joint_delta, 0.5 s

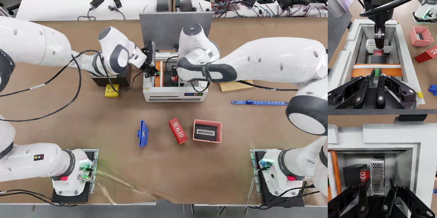R joints 59 31 -15 -102 9 133 41, 458 -62 104, -1 0 -100, -2 -100 0, 61. L joints 9 28 -47 -125 -23 162 78, 470 93 132, 0 -53 -85, -100 1 0, 14. Camera -14 35 938, 32 2 -95, 0 -100 -2

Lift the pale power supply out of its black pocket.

R494521503522505500496501 L500500500500500500500486
